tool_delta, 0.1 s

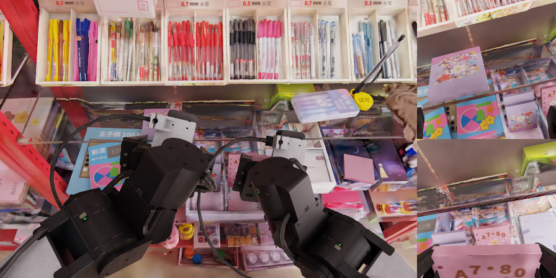R 109 473 281, -6 46 88, 98 18 -3, 74. L -59 416 275, 4 45 89, 98 16 -13, 97. Camera 712, 1 82 58, 100 -1 0

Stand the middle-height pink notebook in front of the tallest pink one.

R468496521494508486493 L510484511501487490501
